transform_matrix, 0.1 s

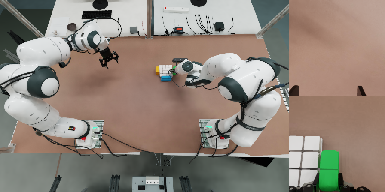R 528 -243 43, 42 0 -91, -1 -100 0, 31. L 498 308 200, -29 -20 -94, 56 -83 0, 89. Camera -46 36 1054, 31 2 -95, -1 -100 -2
right matrix: 0.907 -0.008 0.421 0.528 -0.008 -1.000 -0.001 -0.243 0.421 -0.002 -0.907 0.043; gripper: 0.031
left matrix: 0.778 0.560 -0.286 0.498 0.524 -0.829 -0.197 0.308 -0.347 0.003 -0.938 0.200; gripper: 0.089

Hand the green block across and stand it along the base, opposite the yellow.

right matrix: 0.907 -0.009 0.421 0.528 -0.009 -1.000 -0.002 -0.243 0.421 -0.002 -0.907 0.042; gripper: 0.072
left matrix: 0.778 0.560 -0.286 0.498 0.524 -0.829 -0.197 0.309 -0.347 0.003 -0.938 0.201
